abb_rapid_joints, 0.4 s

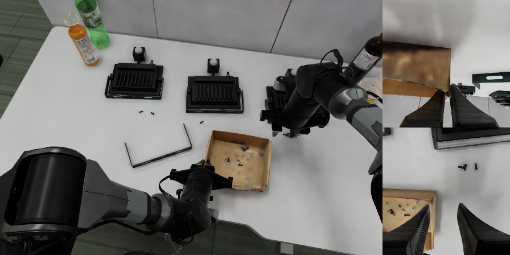R joints 19 110 -77 -3 63 16, 350 -201 98, 1 -1 -100, 4 -100 1, 35. L joints -76 118 -57 78 48 38, 240 -20 50, 73 -4 -68, -2 100 -8, 6. Camera 13 -28 705, 45 9 -89, 19 -98 0
T_ROB_R: MoveAbsJ [19.3,110.5,-76.9,-2.7,62.6,15.8], vmax, fine, tool0;
T_ROB_R: g_MoveTo 35.5;
T_ROB_L: MoveAbsJ [-76.0,118.2,-56.8,77.8,48.0,38.0], vmax, fine, tool0;
T_ROB_L: g_MoveTo 6.1;

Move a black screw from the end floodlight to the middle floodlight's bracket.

T_ROB_R: MoveAbsJ [8.3,119.9,-79.3,-3.1,55.4,2.3], vmax, fine, tool0;
T_ROB_R: g_MoveTo 35.7;
T_ROB_L: g_MoveTo 3.3;
